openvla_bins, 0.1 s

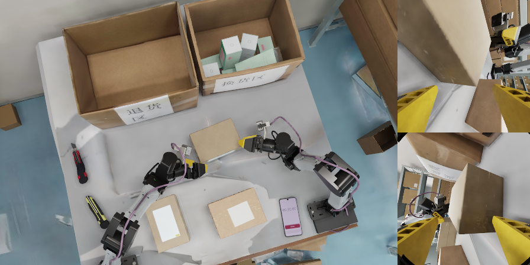R 190 36 1489, -95 -16 28, 30 -9 95, 94. L -2 135 1481, 82 -16 55, 57 9 -82, 94. Camera 1568, 0 -19 -98

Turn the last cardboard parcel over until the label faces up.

128 128 128 127 128 128 255 128 128 128 128 128 128 255
